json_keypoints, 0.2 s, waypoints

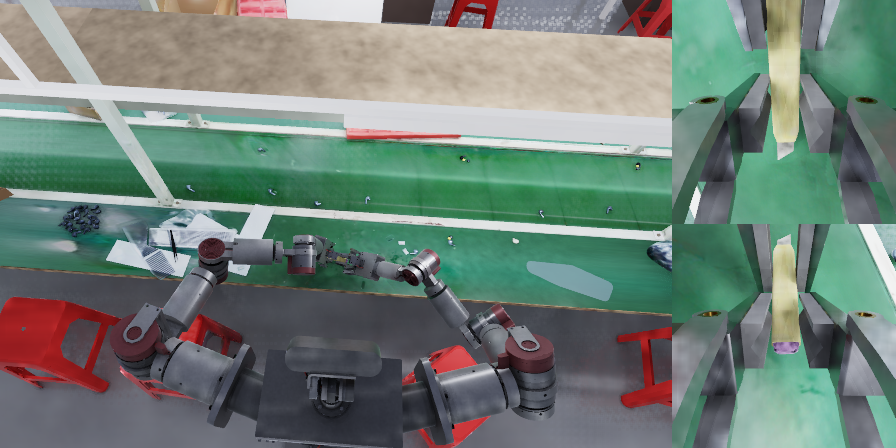R 459 5 59, 41 61 -67, 91 -25 33, 18. L 473 45 48, 30 -19 -93, -91 25 -34, 19. Camera -141 -7 1375, 49 3 -87, 7 -100 1
{"right": {"points": [409.3, -68.0, 139.8, 441.6, 10.2, 52.5, 476.5, 0.5, 65.2]}, "left": {"points": [436.8, 67.9, 160.2, 455.6, 50.4, 41.4, 490.8, 40.6, 54.8]}}

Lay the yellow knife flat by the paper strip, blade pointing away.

{"right": {"points": [409.5, -68.2, 139.6, 447.6, 8.5, 54.6, 470.7, 2.1, 62.9]}, "left": {"points": [436.9, 67.9, 160.1, 460.4, 49.0, 43.1, 486.1, 41.8, 52.9]}}
